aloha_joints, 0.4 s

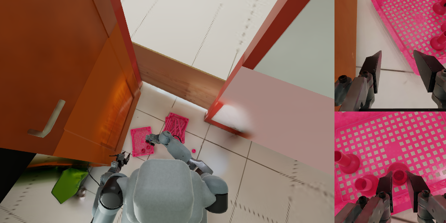R joints -49 88 -19 68 -25 -29 -45, 335 179 47, 5 53 -84, 100 -9 0, 18. L joints 115 -69 -44 -100 -12 4 21, 219 333 103, 69 -18 -71, -26 -97 0, 41. Camera 72 -5 1491, 36 2 -93, 5 -100 0
[1.999, -1.205, -0.768, -1.752, -0.202, 0.074, 0.360, 0.41, -0.851, 1.532, -0.340, 1.182, -0.441, -0.503, -0.777, 0.18]

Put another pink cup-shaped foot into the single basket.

[1.998, -1.205, -0.768, -1.752, -0.202, 0.074, 0.360, 0.42, -0.844, 1.526, -0.349, 1.185, -0.437, -0.510, -0.781, 0.30]
